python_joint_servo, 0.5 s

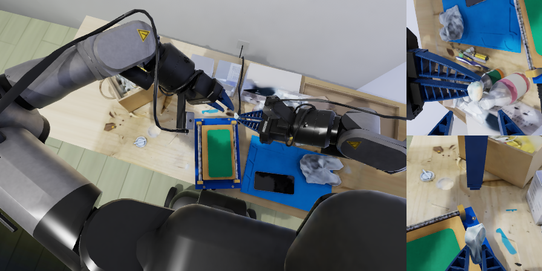R joints -80 -66 85 -119 70 -17 55, 328 59 226, 7 84 -54, 100 -9 0, 10. L joints -56 84 -51 -109 -44 -58 73, 334 115 266, -6 -76 -64, 6 64 -77, 37. Camera 127 127 769, 21 5 -98, 27 -96 1
right.servo_j([-1.394, -1.157, 1.478, -2.075, 1.223, -0.291, 0.959])
right.gripper.move(0.010)
left.servo_j([-0.982, 1.467, -0.896, -1.902, -0.760, -1.004, 1.273])
left.gripper.move(0.037)

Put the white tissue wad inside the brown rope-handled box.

right.gripper.move(0.000)
left.servo_j([-1.023, 1.381, -0.993, -1.950, -0.861, -0.881, 1.194])
left.gripper.move(0.038)
